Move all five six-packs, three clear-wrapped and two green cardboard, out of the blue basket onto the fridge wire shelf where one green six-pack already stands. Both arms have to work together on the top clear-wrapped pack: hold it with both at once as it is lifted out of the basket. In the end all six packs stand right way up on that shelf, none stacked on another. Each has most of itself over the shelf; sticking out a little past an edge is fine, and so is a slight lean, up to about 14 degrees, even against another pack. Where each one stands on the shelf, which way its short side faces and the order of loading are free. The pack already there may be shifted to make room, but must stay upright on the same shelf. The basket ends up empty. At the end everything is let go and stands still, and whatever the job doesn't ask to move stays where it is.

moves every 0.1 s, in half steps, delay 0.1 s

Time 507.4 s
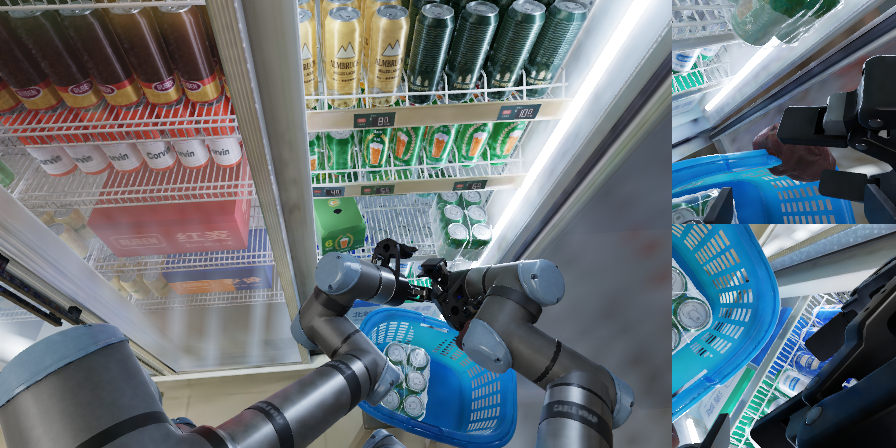C553 R557693346466586538445449566088 L556693341568571518571442460087

R500490528 L508494538506488498500
R500490528 L508494538507488497500
R500490528501498497500 L508494538507488497500
R501492521 L507494530506490498500
R500494513 L504496522504494499500
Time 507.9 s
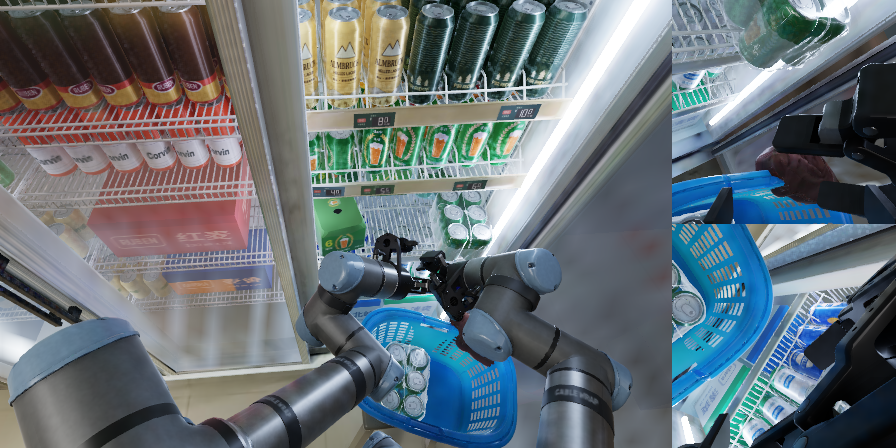C553 R557692351466586537443449565088 L557692347568569524572442463087

R500496506 L504496516
R498496501 L504496511
L503496507
L502496506
R499498496 L501496504
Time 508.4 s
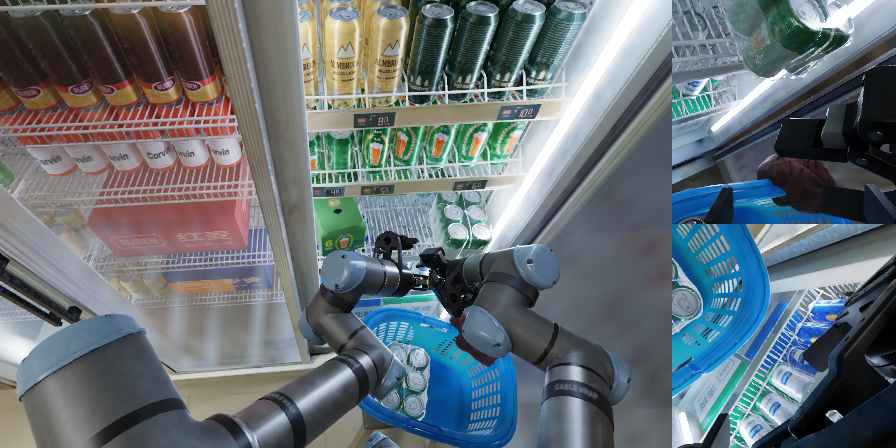C553 R557692352466586538443449564088 L558692349568569526573442464087

R499500496 L501496504
R497500497 L501496504
R497500497 L501496504
R497500497 L501496502
R497500497 L501496502
R500498500 L497498499
R501498504 L493498494
R505498509 L492500490
R507496514 L490500485
R511494517 L489500483
R511494517 L487502483
R513494517 L487502483
R509494514 L491500486
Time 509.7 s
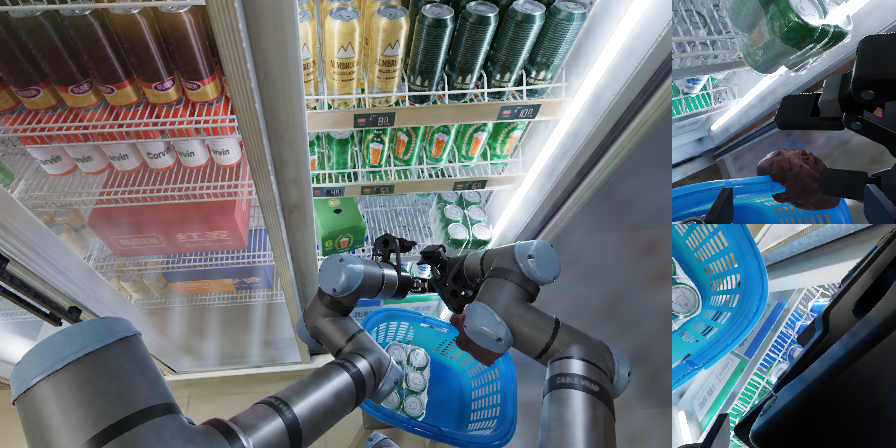C553 R558692354466586537443450565088 L556692347568569527573442464087

R509494512 L491500488
R509496512 L491500488
R508496510 L492500490
R508496510 L492500490
R508494510 L492502490
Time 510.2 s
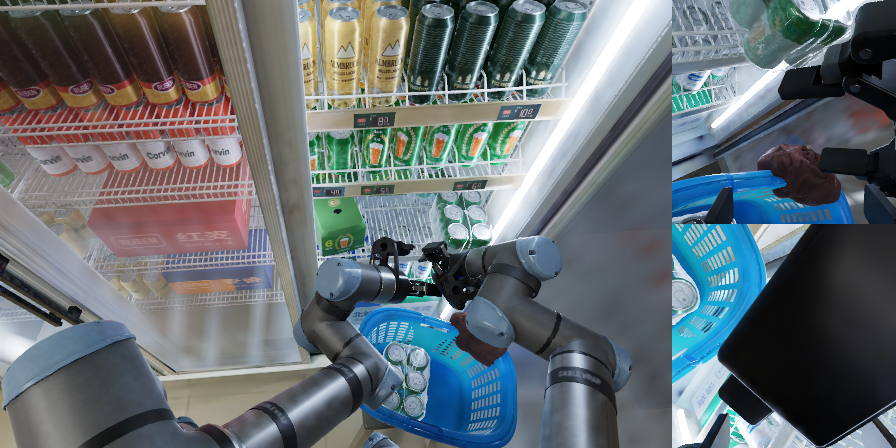C553 R559692356466586537443450565088 L555692345568569527573442464087

R507494508 L492502490
R507494508 L493502492
R507496508 L493500492
R507496508 L493500492
R507496508 L493500492
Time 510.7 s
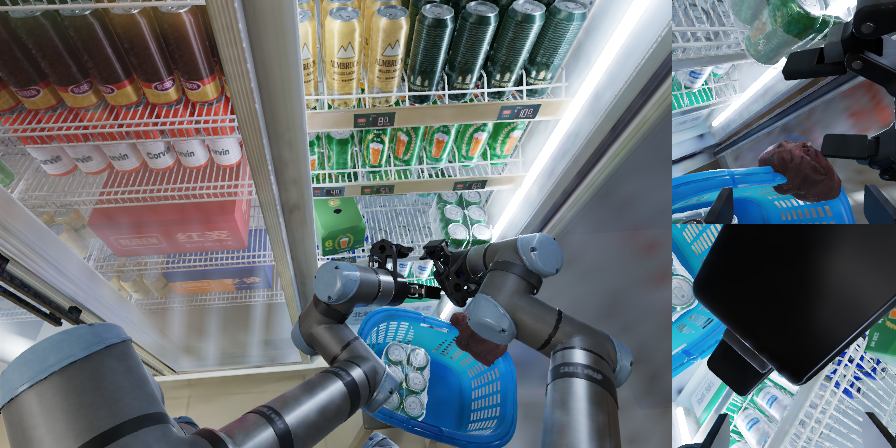C553 R559691357466586537443450565088 L555693344568569527573442464087

R505496507 L495500493
R505496507 L495500493
R505496507 L495500493
R507494506 L495500493
R507494506 L493500494
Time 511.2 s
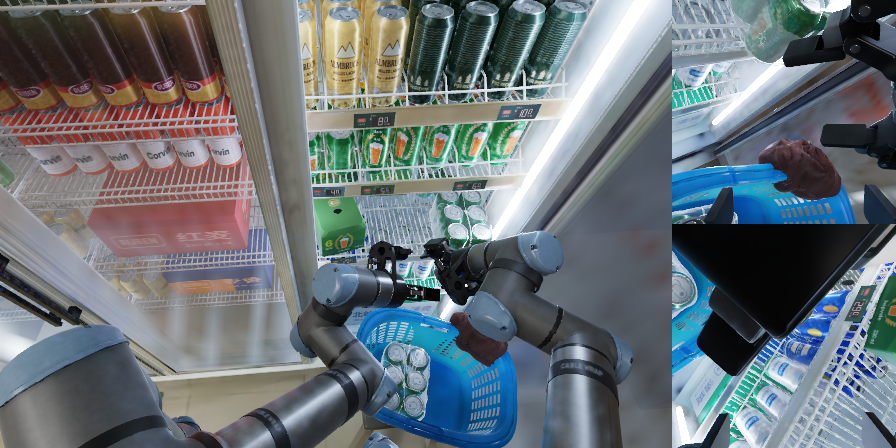C553 R560691358466586537443449565088 L554693343568569527573442464087

R507494506 L493500494
R506496504 L494500496
R503496503 L497500497
R503496501
R503496501
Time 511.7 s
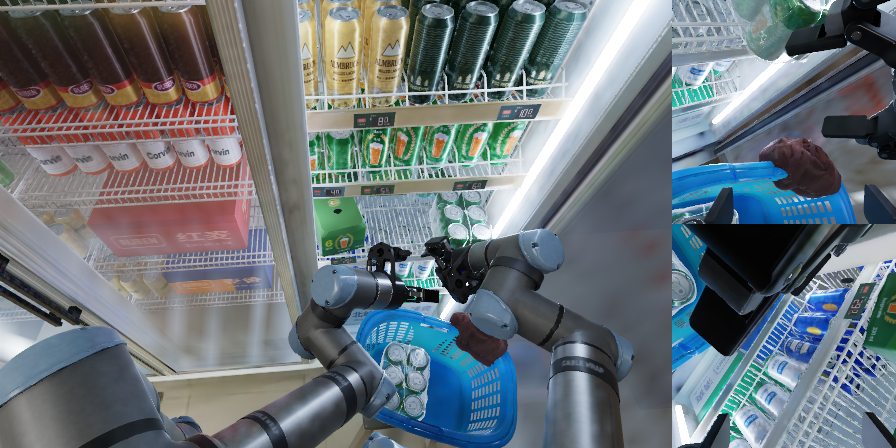C553 R561691359466586537443449565088 L553693342568569527573442464087

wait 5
R504496500 L491504493500504504500
R506494500498500501500 L481508484500510511500
R515486501497502499500 L458520467500524523500
R522478501496504500500 L439530450502536535500
R526474501495506498500 L423538437502548546500
